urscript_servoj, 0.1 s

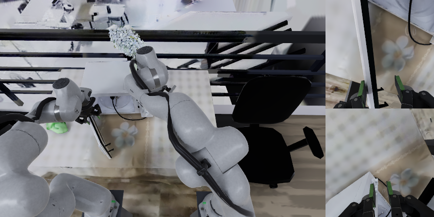R joints 97 20 -69 -100 15 102 141, 475 24 328, -4 -10 -99, -90 43 0, 26. L joints -18 -29 29 -151 11 128 -31, 398 369 254, 7 -8 -99, 55 -83 10, 57. Camera -140 -28 1201, 55 1 -84, 2 -100 0
servoj([1.6909, 0.3487, -1.2076, -1.7528, 0.2671, 1.7839, 2.4647]) # right
rq_move(180) # right
servoj([-0.3208, -0.5051, 0.5074, -2.6302, 0.1995, 2.2296, -0.5438]) # left
rq_move(89) # left

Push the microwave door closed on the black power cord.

servoj([-0.3526, -0.4871, 0.5003, -2.6328, 0.1046, 2.3092, -0.6438]) # left
rq_move(40) # left
